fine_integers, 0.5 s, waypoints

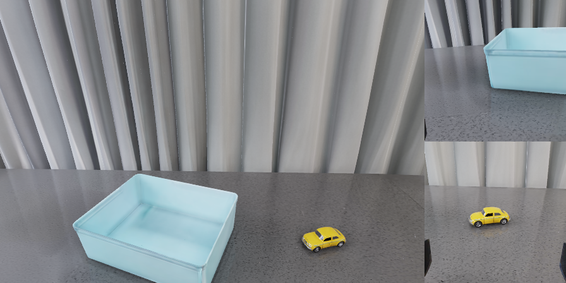R 185 -304 125, 100 -4 -7, -4 -100 0, 99. L 177 280 124, 99 -9 -8, -9 -99 -4, 99. Camera 7 -24 477, 92 0 -39, 0 -100 -1
18498,-30356,12537,22741,-488,21267,9900,17675,28040,12418,22732,-1455,21118,9900

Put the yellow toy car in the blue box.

20911,-29952,12597,25919,-1660,18544,9078,17675,28040,12418,22732,-1455,21118,9900
